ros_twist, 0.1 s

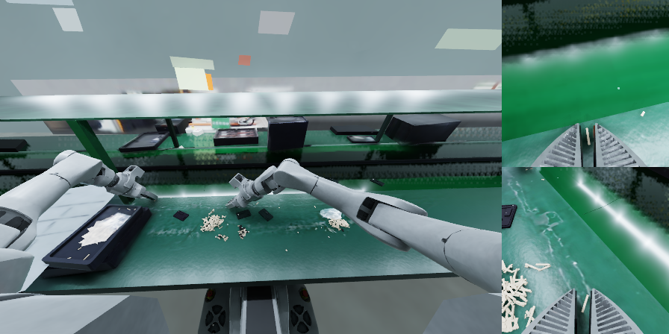R 401 142 22, 33 58 -74, 87 -50 0, 16. L 452 560 20, 47 -9 -88, -19 -98 0, 15. Base. Camera -115 24 588, 84 1 -55, 0 -100 -1

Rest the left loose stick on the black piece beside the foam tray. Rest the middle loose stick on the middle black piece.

right_twist: {linear: {x: 0.006, y: -0.004, z: -0.015}, angular: {x: 0.00, y: 0.00, z: 0.00}}
right_gripper: {position: 0.015}
left_twist: {linear: {x: 0.000, y: -0.011, z: -0.010}, angular: {x: 0.00, y: 0.00, z: 0.00}}
left_gripper: {position: 0.013}
cmd_vel: {linear: {x: 0.000, y: 0.000}, angular: {z: 0.00}}
